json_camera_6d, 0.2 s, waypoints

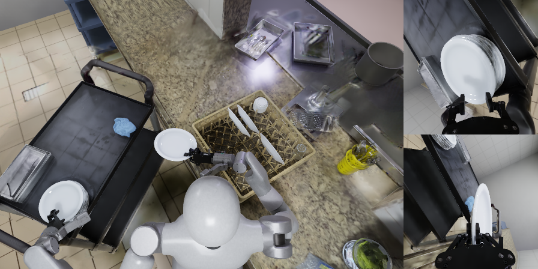R -70 100 1154, -95 -7 31, -12 -84 -54, 6. L -621 360 1076, -32 -14 94, 36 90 26, 40. Camera 1308, 0 -47 -88
{"right": {"position": [-0.070, 0.100, 1.154], "rotation": [-0.296, 0.546, -0.784, -0.117, -0.835, -0.537], "gripper": 0.006}, "left": {"position": [-0.621, 0.360, 1.076], "rotation": [0.878, -0.419, 0.232, 0.359, 0.896, 0.260], "gripper": 0.040}}

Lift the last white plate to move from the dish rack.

{"right": {"position": [-0.102, 0.074, 1.143], "rotation": [-0.356, 0.726, -0.588, -0.248, -0.680, -0.690], "gripper": 0.000}, "left": {"position": [-0.620, 0.360, 1.076], "rotation": [0.878, -0.419, 0.232, 0.360, 0.896, 0.259], "gripper": 0.040}}
